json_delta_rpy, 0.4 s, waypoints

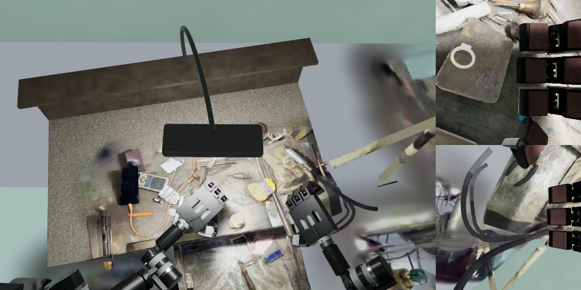R 429 -291 79, 30 52 -80, 93 -36 11, 63, tips -26 91 162, -21 154 180, -26 178 157, -24 197 129. L 450 43 30, -11 -85 -52, -99 3 15, 5, tips -17 -101 153, -32 -101 124, -39 -121 101, -37 -138 75. Camera 42 24 1452, 43 1 -90, 1 -100 -1

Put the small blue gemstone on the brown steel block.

{"right": {"grip": 0.53, "thumb": {"thumb_x": 0.8, "thumb_y": 0.1, "thumb_z": 0.1}, "index": {"index_x": -0.2, "index_y": -0.2, "index_z": -0.2}, "middle": {"middle_x": -0.1, "middle_y": -0.2, "middle_z": -0.2}, "ring": {"ring_x": -0.3, "ring_y": -0.4, "ring_z": -0.3}}, "left": {"position": {"x": 7.8, "y": 15.3, "z": 1.8}, "grip": 0.03, "thumb": {"thumb_x": -0.3, "thumb_y": 0.1, "thumb_z": 0.0}, "index": {"index_x": 0.0, "index_y": 0.8, "index_z": -0.6}, "middle": {"middle_x": 0.0, "middle_y": 0.3, "middle_z": -0.3}, "ring": {"ring_x": 0.0, "ring_y": 0.2, "ring_z": -0.1}}}
